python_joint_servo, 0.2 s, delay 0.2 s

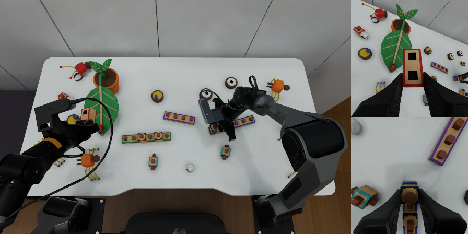R joints 13 108 -57 20 45 -104, 286 -165 51, -8 25 -97, 96 27 -1, 30. L joints -11 44 -33 -3 39 -25, 229 251 240, 65 -20 -73, 11 -93 36, 31. Camera -1 -1 854, 38 -1 -93, -2 -100 1
right.servo_j([0.232, 1.878, -0.991, 0.344, 0.782, -1.808])
right.gripper.move(0.030)
left.servo_j([-0.197, 0.769, -0.581, -0.048, 0.688, -0.430])
left.gripper.move(0.031)

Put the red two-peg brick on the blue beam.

right.servo_j([0.233, 1.886, -0.990, 0.353, 0.775, -1.814])
right.gripper.move(0.000)
left.servo_j([-0.194, 0.768, -0.599, -0.050, 0.707, -0.427])
left.gripper.move(0.000)
